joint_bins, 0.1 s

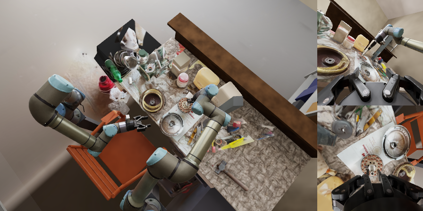R joints 101 -38 40 -87 -78 -48, 752 -132 144, -13 19 -97, -85 48 20, 30. L joints 9 -71 115 -29 40 -50, 422 -21 149, 85 -49 -17, -30 -73 61, 87. Camera 319 -220 1381, 19 19 -96, 72 -70 0

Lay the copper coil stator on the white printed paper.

128 129 128 128 128 128 87 128 128 128 128 128 128 255
